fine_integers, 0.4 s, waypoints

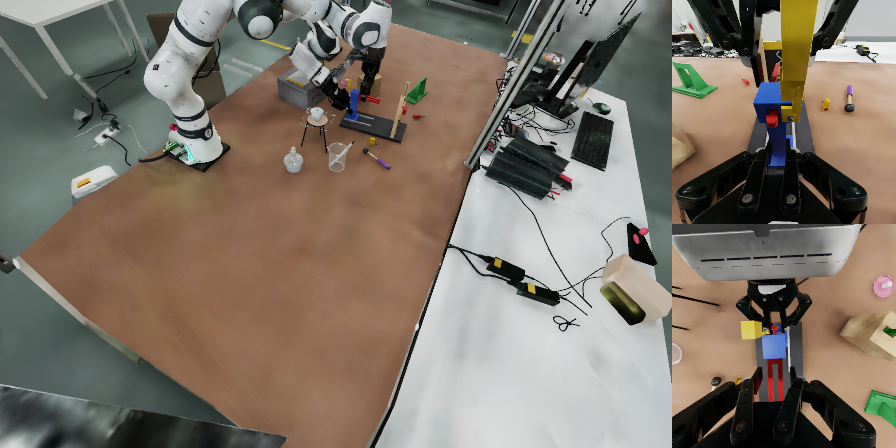R 459 13 141, -2 0 -100, -10 99 0, 48. L 400 6 57, 80 11 -60, 14 -99 0, 23. Camera 860 -1147 876, -22 54 -81, 89 46 7
45904,1350,14070,1599,-31148,-4,4809,40007,605,5676,-27447,-1877,-13817,2292

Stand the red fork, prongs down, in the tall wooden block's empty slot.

46288,1315,13867,1769,-31415,-31,4782,40008,601,5676,-27522,-1788,-13731,3
